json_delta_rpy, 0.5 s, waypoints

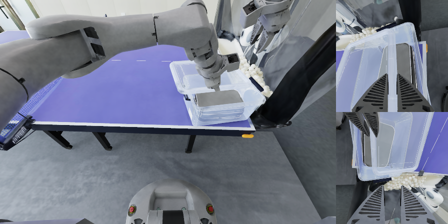R 618 -342 412, 42 -28 -86, 90 23 37, 43. L 571 -217 238, 43 -45 -79, -90 -13 -41, 22. Base. Head 0 49. Camera 49 25 650, 66 -1 -75, -1 -100 0

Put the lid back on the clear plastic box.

{"right": {"position": {"x": 0.2, "y": 0.3, "z": 0.6}, "rotation": {"roll": -0.1, "pitch": 0.0, "yaw": -0.1}}, "left": {"position": {"x": 0.6, "y": 0.1, "z": 0.6}, "rotation": {"roll": 0.0, "pitch": 0.1, "yaw": -0.3}, "grip": 0.00}, "base": {"forward": -25.0, "left": -2.3, "turn_left": 0.2}, "head": {"pan": 0.1, "tilt": -0.4}}
